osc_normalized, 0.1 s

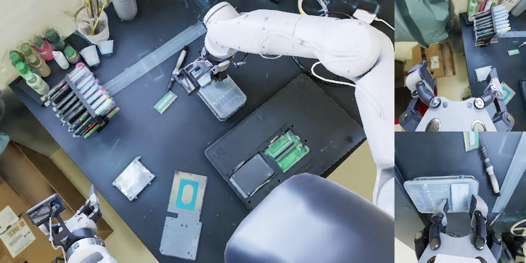R 508 -242 64, 2 21 -98, 100 -9 0, 49. L 457 241 217, 80 -12 -59, -14 -99 1, 121. Camera 221 56 1264, 15 -14 -98, -67 -74 0

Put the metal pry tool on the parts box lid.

[-0.002, -0.010, 0.138, -0.010, -0.014, -0.007, 0.17, 0.000, 0.000, 0.000, 0.000, 0.000, 0.000, -1.00]
